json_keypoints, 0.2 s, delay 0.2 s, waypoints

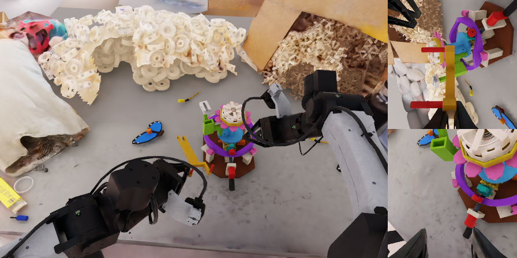R 349 -110 227, 26 65 -72, 54 -71 -45, 39. L 224 47 237, 79 -46 -41, -30 29 -91, 9. Camera -66 -12 752, 62 8 -78, 13 -99 0
{"right": {"points": [316.9, -187.7, 313.1, 332.7, -89.1, 240.3, 364.5, -131.2, 214.0]}, "left": {"points": [129.9, 102.1, 285.7, 219.9, 50.8, 223.5, 228.6, 42.4, 249.6]}}

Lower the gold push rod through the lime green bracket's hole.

{"right": {"points": [314.1, -245.3, 283.5, 342.9, -139.2, 226.8, 385.1, -177.5, 208.3]}, "left": {"points": [135.3, 116.2, 299.7, 212.0, 55.1, 229.8, 222.3, 52.0, 246.6]}}
